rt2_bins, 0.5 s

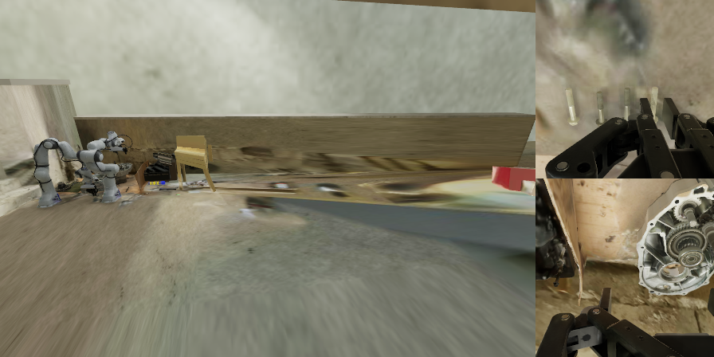R 352 -363 418, 51 -1 -86, 1 100 -1, 88. L 92 -80 20, 17 0 -98, 0 100 0, 17. Camera -2819 -1555 1229, 92 -17 -36, -19 -98 0

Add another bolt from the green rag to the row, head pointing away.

0 128 128 128 128 128 128 0 148 133 180 131 130 124 205
